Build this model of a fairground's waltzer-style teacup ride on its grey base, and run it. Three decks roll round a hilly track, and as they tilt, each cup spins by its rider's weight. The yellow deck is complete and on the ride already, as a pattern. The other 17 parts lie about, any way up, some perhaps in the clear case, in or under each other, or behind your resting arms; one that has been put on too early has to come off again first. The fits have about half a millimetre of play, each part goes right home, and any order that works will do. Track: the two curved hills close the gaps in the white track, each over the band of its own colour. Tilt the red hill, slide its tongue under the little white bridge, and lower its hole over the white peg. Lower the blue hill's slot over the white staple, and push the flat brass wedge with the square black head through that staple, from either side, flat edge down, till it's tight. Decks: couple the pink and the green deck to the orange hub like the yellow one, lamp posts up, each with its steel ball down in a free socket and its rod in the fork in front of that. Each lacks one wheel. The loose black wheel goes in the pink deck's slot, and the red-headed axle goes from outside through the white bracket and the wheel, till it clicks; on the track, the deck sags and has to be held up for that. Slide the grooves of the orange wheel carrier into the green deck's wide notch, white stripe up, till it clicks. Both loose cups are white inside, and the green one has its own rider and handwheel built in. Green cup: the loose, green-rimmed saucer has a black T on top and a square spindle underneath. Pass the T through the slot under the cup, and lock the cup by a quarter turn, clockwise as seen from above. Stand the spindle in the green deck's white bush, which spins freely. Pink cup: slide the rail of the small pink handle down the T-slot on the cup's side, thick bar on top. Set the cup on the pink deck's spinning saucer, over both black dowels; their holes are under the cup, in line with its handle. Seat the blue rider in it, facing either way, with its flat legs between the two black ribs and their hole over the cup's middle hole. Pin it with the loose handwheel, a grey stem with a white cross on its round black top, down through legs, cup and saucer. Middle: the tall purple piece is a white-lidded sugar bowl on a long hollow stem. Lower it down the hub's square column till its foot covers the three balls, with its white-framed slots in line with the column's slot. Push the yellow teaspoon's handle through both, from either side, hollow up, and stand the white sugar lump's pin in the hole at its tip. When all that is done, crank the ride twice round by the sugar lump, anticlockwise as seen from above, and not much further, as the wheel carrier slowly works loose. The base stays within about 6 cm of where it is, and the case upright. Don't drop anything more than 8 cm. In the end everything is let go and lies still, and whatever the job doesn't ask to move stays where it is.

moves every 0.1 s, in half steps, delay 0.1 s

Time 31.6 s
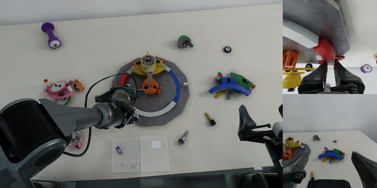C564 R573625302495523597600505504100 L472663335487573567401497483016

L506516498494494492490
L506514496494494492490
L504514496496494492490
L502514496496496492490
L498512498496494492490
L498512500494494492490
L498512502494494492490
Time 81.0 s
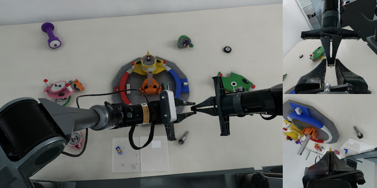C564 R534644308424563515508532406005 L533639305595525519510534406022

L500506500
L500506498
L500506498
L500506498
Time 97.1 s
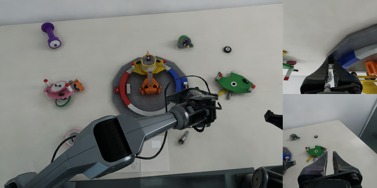C564 R590617302524543587596504471014 L533666331499582557400501497012

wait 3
L500498502
L498496500
L500496498
L500496500
L502496498
L504496498
L504498498
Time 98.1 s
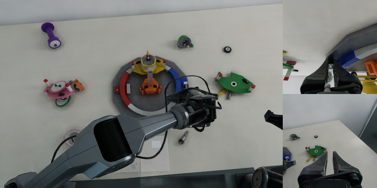C564 R590617302524543587596504471014 L533666332499582557400501497012

L504500498
L504502498
L502502496
L500502498
L498502498500500498490
hold
L496502498
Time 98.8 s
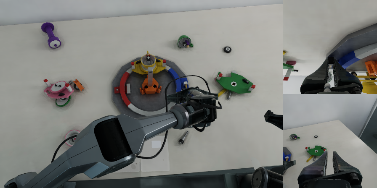C564 R590617302524543587596504471014 L533666332499582557400501497012

L496500498
L496498498
L498496498
L498496498
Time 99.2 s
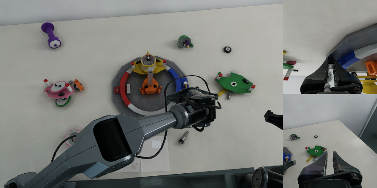C564 R590617302524543587596504471014 L533666332499582557400501497012

L498498500
L500500500
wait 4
L500498492
L501498486
L503498484
L501498484
L503498482500500502490
L503498484
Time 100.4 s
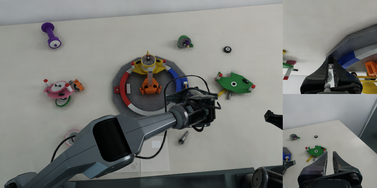C564 R590617302524543587596504471014 L533666332500582557400502496012

L503498486
L503498488
L503498488
L502498490
L502498492
L502498494
L502498496
L502498498
hold
L502498500
L502498502
L502498502
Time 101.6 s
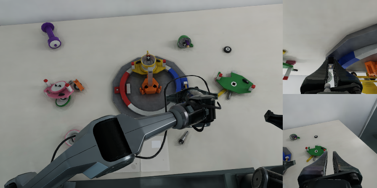C564 R590617302524543587596504471014 L533666332499582557400502496012

L502496502
L502496500
L504496496
L504496496
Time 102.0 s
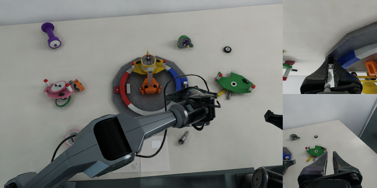C564 R590617302524543587596504471014 L532666333499582557400501496012

L502496496
L502496496
L502496494
L502496496
L502496496
L502496496
L502498496
L502498496
L502498502
L502500508
L501500514
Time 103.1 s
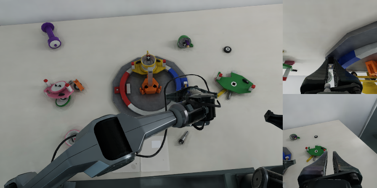C564 R590617302524543587596504471014 L532666333499582557400501496012

L501500520
L501500524
L499500528
L499500524
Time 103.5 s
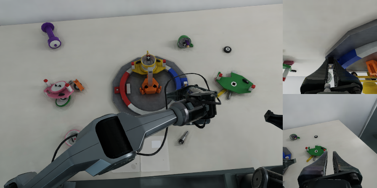C564 R590617302524543587596504471014 L532666334498583556400501496012

L499500524
L501500528
L501500526
L497500526
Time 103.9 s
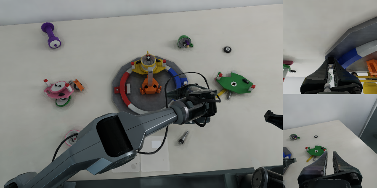C564 R590617302524543587596504471014 L532666335497583555400500495012

L499500522
L499500518
L499500518
L499500518
L499500518
L499500518
L499500518
L499500516
L499500512
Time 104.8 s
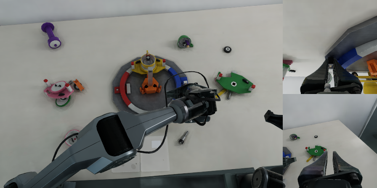C564 R590617302524543587596504471014 L532666335498583555400501495012

L500500510
L500500508
L500500506
L500500504
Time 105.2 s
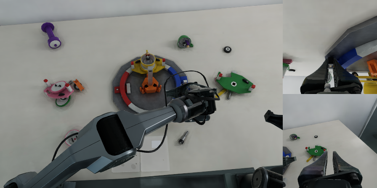C564 R590617302524543587596504471014 L532666336498583556400501495012

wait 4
L500502498500500500490
L502502496498498500490
L500502500
L500500504
L500500508500500500490
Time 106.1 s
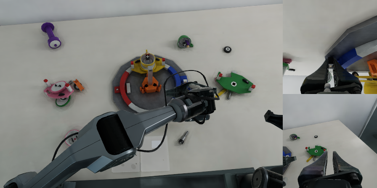C564 R590617302524543587596504471014 L532666337498583556400501495011

L500500510
L497500512
L497500514500502500490
L500500510
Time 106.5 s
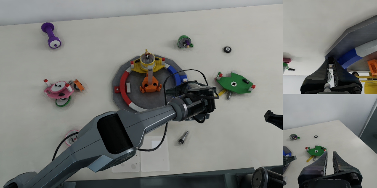C564 R590617302524543587596504471014 L532666338498582557400502495011

L500500508
L500500502
L502500498
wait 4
L500502496
L500502494498498500490
L500502498
L498502504
L498502506
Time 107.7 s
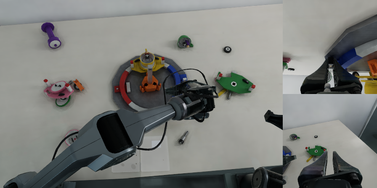C564 R590617302524544587596504471014 L532666338499582557400502495011

L498502508500500502490
L498500510
L497502512
L498500510
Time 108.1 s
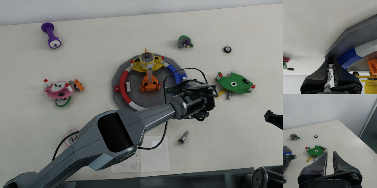C564 R590617302524544587596504471014 L532666339498582557400502495011

L498500506
L500502500
L500502496500504502490
L500502496
L500502496
L500502496
L500502496
L500502496
L500502496
L500502496
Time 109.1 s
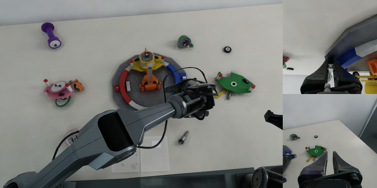C564 R590617302524544587596504471014 L532666340498582557400502495011

L500502496
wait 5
L500502496498500500490
L502500494496498500490
L500502500
L500500504
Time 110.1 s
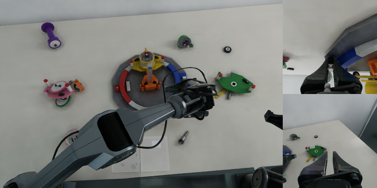C564 R590617302524544587596504471014 L532666340499582557400502495011

L500500508
L500500510
L497500514
L497500516
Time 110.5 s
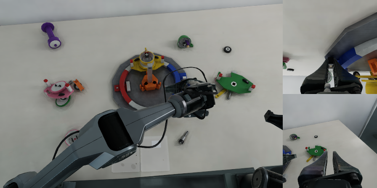C564 R590617302524544587596504471014 L532666340498583556400501496012

L497500516
L497500516
L500500510
L500500506
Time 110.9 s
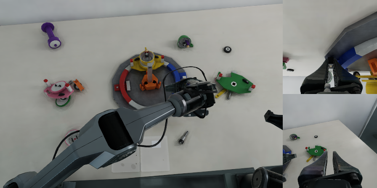C564 R590617302524544587596504471014 L532666340498583556400500496012

L500500506
L500500506
L500500506
L500502506
L500500506
L500500506
L500500506
L500500506
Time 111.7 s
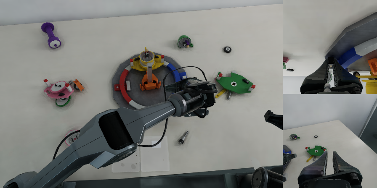C564 R590617302524544587596504471014 L532666341498583556400500496012

hold
hold
hold
hold
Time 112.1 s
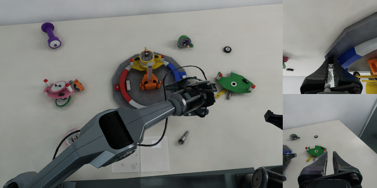C564 R590617302524544587596504471014 L532666341498583556400501496012

L500500494
L501500488
L501500484
L501500484
L501500484
L501500484
L501500484
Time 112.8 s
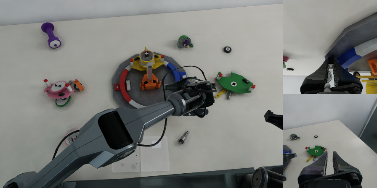C564 R590617302524544587596504471014 L532666341499583556400501496012

L501500486
L501500486
L501502486
L501500488
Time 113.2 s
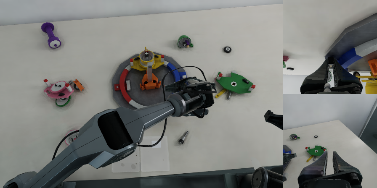C564 R590617302524544587596504471014 L532666341499582557400502496012

L503500488
L500500490
L500500492
L500500494
L500500496
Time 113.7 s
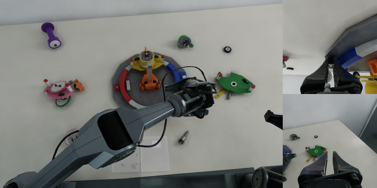C564 R590617302524544587596504471014 L532666341499582557400502495012

hold
hold
L500500494
L500500492
L501500488
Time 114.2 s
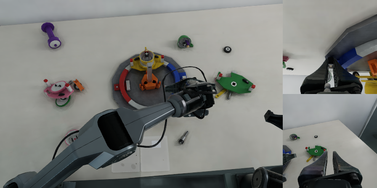C564 R590617302524544587596504471014 L532666341499583556400502495012

L503500482
L503502476
L505502472
L507498470
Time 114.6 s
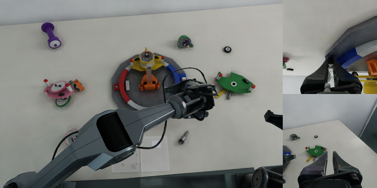C564 R590617302524544587596504471014 L531666338498583556400501495011

L509494472
L507482476
L501478474
L497472476
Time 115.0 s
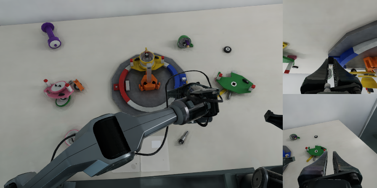C564 R590617302524544587596504471014 L533661333499582557400502496011

L499466478498498502490
L499482488
L500500494
L502514498
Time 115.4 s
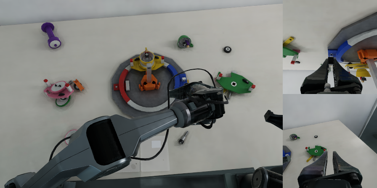C564 R590617302524544587596504471014 L533654330497582557400500495011

L504518500
L506518500
L504516500
L504514500
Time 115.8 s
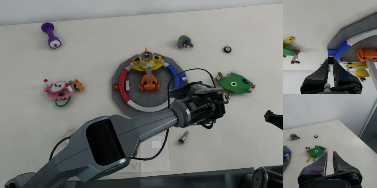C564 R590617302524544587596504471014 L532654330497582557400500494011

L502512502
L502510500
L502504500
hold
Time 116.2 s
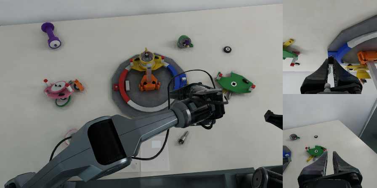C564 R590617302524544587596504471014 L533655330497583556400500495011

hold
hold
R485502513491494512500 L484500503510506508490
R471504527483490523500 L466498504517510517490
R458500536476486531500 L452494506523514525490
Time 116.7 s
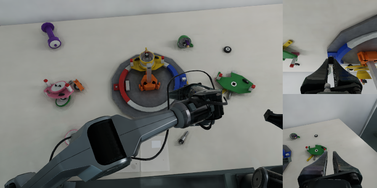C564 R589618303522547585596506472014 L531656330496582557400498496011

R452498540476484535500 L450484506527518527490
R448500539474486535500 L454478502527522525490
R446502539472484533500 L456478500527524525490
R442504539472484533500 L458478496525528525490
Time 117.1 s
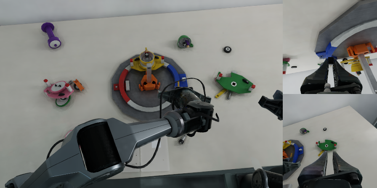C564 R582619309505562578595520478014 L523656330491573567402482506011

R440506537470484533500 L458480494525528525490
R436508537470484531500 L462482490521530525490
R432508537471484529500 L465484486521532523490
R430512537469484528500 L467486482517534523490
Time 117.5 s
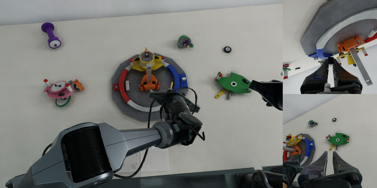C564 R573621316487574566592533481014 L516655329492564576408466519011

R428514534467486528500 L469488478517534523490
R424516532465486528500 L469492474515536523490
R420516530465486528500 L469496470513536523490
R419520528465486526500 L481494481509526514490
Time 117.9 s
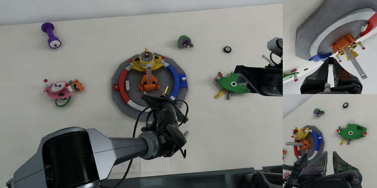C564 R562625322471583548588543479014 L510655325500559581419453534012

R417520526465486526500 L492490492506514506490
R415524522463486524500 L500488500504506502490
R413526518463486524500 L500488500
R437516509473490517500 L498488500
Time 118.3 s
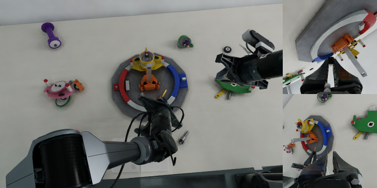C564 R550630327457586528583550475014 L509655323504558582424449540012

R438516505473490517500 L498490502
R430520507471490517500 L498492502
R440514503475490515500 L498494502
R436518499473490515500 L498496500
